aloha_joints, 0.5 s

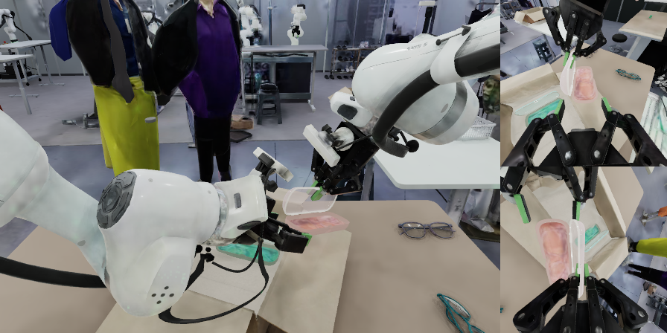R joints 44 -13 -21 -128 26 134 -117, 500 -133 212, 14 49 -86, 78 48 40, 11. L joints -63 -3 11 -148 -5 204 6, 406 -74 189, 55 -65 -53, -76 -65 0, 81. Camera -99 -18 565, 90 3 -44, 3 -100 -2
[-1.096, -0.055, 0.199, -2.578, -0.091, 3.568, 0.109, 0.93, 0.774, -0.222, -0.374, -2.237, 0.449, 2.336, -2.035, 0.13]

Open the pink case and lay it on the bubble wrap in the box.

[-0.957, -0.337, 0.076, -2.727, -0.260, 3.358, 0.264, 0.92, 0.767, -0.224, -0.345, -2.248, 0.419, 2.371, -1.966, 0.00]
